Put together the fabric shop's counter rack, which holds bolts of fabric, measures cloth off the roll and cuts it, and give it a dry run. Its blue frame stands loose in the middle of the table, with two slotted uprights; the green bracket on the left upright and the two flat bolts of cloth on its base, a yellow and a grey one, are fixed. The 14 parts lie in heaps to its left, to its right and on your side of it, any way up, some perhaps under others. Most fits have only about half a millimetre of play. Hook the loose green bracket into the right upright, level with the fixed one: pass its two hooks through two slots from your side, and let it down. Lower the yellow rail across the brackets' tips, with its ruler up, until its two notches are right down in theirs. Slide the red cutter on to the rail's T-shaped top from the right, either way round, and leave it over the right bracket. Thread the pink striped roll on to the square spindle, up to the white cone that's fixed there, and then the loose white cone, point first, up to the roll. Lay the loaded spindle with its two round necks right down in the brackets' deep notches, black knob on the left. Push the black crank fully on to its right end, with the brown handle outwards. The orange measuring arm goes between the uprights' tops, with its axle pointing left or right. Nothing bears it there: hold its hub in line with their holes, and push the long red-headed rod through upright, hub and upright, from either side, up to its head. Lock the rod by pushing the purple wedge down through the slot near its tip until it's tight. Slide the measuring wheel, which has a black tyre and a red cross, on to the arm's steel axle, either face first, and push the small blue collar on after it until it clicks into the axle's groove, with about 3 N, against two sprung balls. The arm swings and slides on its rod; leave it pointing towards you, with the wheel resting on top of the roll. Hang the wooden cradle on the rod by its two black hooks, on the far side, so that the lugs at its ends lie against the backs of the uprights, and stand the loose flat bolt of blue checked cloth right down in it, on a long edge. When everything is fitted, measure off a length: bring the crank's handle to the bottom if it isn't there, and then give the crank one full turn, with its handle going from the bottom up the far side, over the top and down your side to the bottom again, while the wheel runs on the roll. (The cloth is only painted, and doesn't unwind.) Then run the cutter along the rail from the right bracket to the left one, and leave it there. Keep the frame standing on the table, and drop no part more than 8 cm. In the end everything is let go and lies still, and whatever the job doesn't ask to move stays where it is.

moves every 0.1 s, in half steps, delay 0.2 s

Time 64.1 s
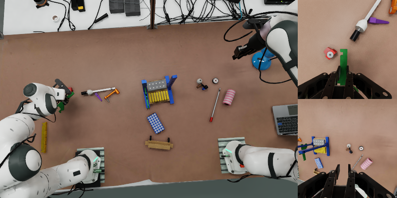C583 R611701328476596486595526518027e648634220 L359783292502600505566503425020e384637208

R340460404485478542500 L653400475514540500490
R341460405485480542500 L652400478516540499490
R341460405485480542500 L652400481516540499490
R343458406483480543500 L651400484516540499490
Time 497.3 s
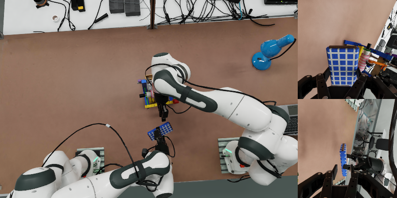C583 R519727252507564423521424438040e608656237 L517744236500571571463434566074e414635186

R514504503 L504496495501510504490
R514504503 L504496495499510503490
R513502501 L502496496501508502490
R509500499 L499496498
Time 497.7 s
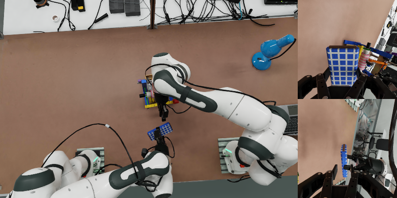C583 R520727252507564424520424438040e608656237 L517745235501571571465434567074e414635185

R509498499 L497496499
R507496500
R507496500
R506496498
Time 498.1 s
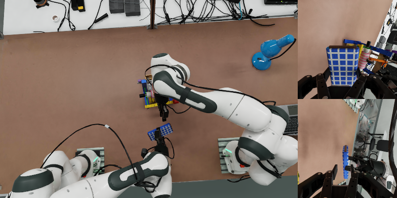C583 R520728252509565425521425437040e608656237 L517744235502570571468433567074e413635185

R506496498
R505496497
R502498496
hold
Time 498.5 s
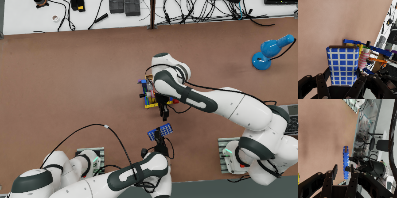C583 R521727252508565424520425437040e609656237 L517744235503570571468433567074e412635185

hold
hold
hold
R497502502
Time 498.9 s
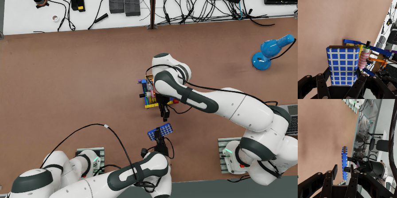C583 R522727252509565424520425438040e609655237 L517744235503570571468433567074e412635185

R497502502
R497502502
R497502502
R497514488
R497526475
R498538458
R500544447503500501500
R502538446
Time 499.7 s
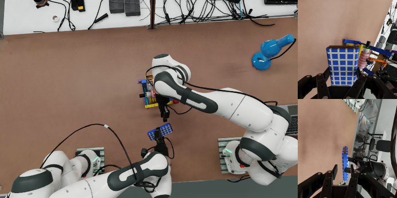C583 R522728251509565424521425438040e609655237 L517744235503570571468433567074e412635185

R502532450
R504522461
R504516471
R501510477
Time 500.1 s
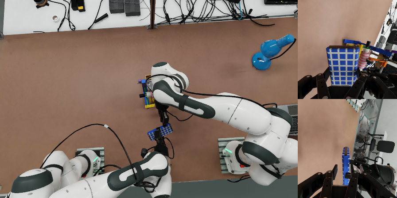C583 R521735244509565425521425438040e609653234 L517744235503570571468433567074e412635185

R499508481
R497504485
R495500489
R494498492
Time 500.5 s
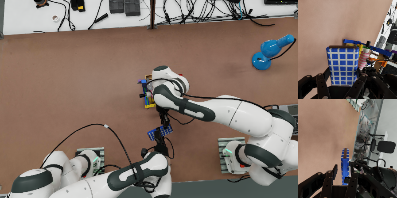C583 R523738241510566425521425437040e610651232 L517744235503570571468433567074e412635185

R493496493
R493496493
R493496493
R493496493
R494496495
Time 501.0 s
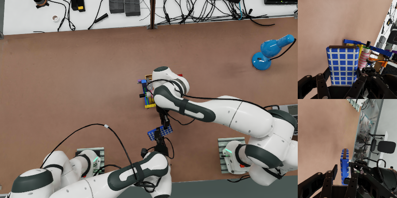C583 R523738241510566425521425437040e611651232 L517744235502570571468433567074e413635185

R495496496
R496498498
hold
hold
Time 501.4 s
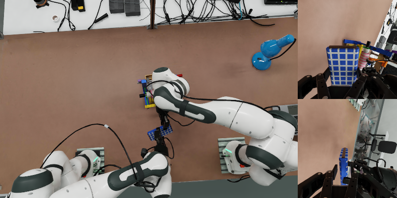C583 R522738240509566426522426437040e611650231 L517744235502570571468433567074e413635185

hold
hold
hold
R500500500500500500460
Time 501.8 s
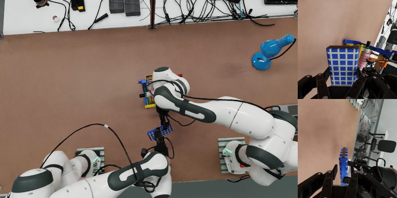C583 R522738240508566425521425437040e611650231 L517744235502570571468433567074e413635185

R500500500500500500460
R498500501500500500461
R498500501500500500476
R500500500500500500478
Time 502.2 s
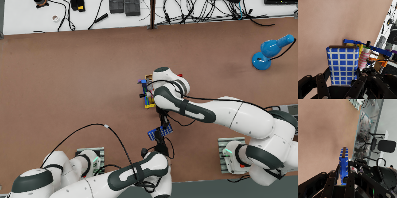C583 R522738240508566425521425437024e611650231 L517744235503570571468433567074e413635185

R500500500500500500478
R498500501500500500478
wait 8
L500500500500500500514
L500500500500500500514
L500500500500500500514
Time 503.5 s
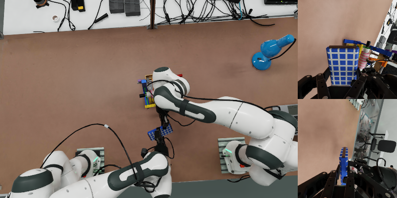C583 R522738240508566425521425437022e611650231 L517744235503570571468433567074e413635185

L500500500500500500508
hold
L497504499
L497504499
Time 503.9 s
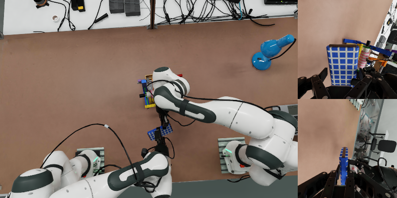C583 R522738240508566425521426437022e611650231 L518743235503570571467433567088e413635185

L497502499
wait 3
R500488517504502502490 L497488488
R498476533509502503490 L496476476
R500456563518504505490 L494454456
R502438588526506506490 L491434438
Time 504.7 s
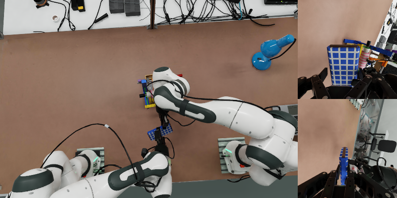C583 R522737240508566425521426436022e611650231 L518744235503570571468433567088e413635185

R506420619536508510490 L455420448494484495500
R511410640543508509490 L419414471489472488500
R515410652547508509490 L379416518484456480500
R514416658549510508490 L351422551481446472500
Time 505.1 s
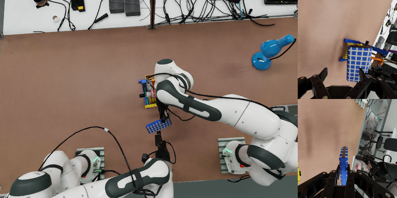C583 R520730252501574432523434429022e613649231 L517737229502570571464434566088e409634182

R511428665552510508490 L333432575479436466500
R510438667553510507490 L328440581478428461500
R508448671553510507490 L334446583478424457500
R508454674553510507490 L343450579477422455500
